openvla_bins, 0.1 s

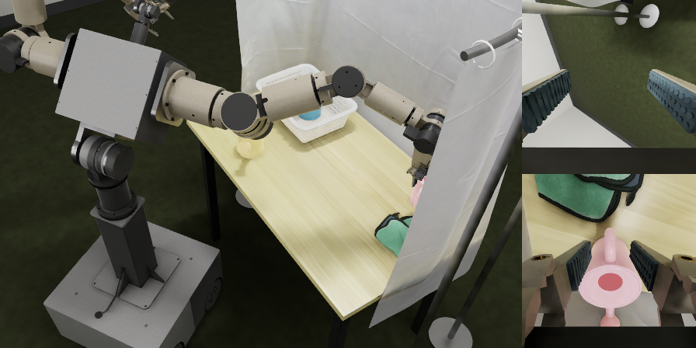R 502 40 1655, 10 61 79, -75 -48 46, 42. L -358 -549 1967, 41 20 89, -70 70 17, 75. Base. Camera 1349, 0 -69 -72

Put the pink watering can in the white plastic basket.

128 131 132 128 128 128 139 128 128 128 128 128 128 255 128 128 128
